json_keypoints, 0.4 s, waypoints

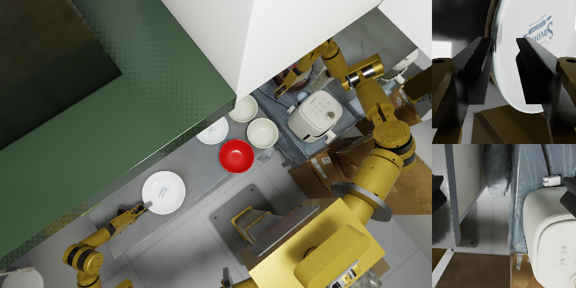R 437 -446 120, 3 3 -100, 3 -100 -3, 91. L 382 375 65, 9 -53 -84, 15 -83 54, 20. Camera 213 122 1244, 18 -14 -97, -59 -81 0
{"right": {"points": [433.3, -449.6, 239.5, 435.7, -390.7, 121.1, 438.5, -501.6, 118.0]}, "left": {"points": [371.6, 439.0, 166.3, 384.9, 358.5, 76.0, 379.0, 392.1, 54.3]}}

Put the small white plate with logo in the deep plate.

{"right": {"points": [433.2, -449.5, 239.5, 435.5, -390.5, 121.2, 438.4, -501.5, 118.0]}, "left": {"points": [376.1, 435.1, 198.9, 391.4, 347.9, 113.2, 383.1, 394.3, 82.9]}}
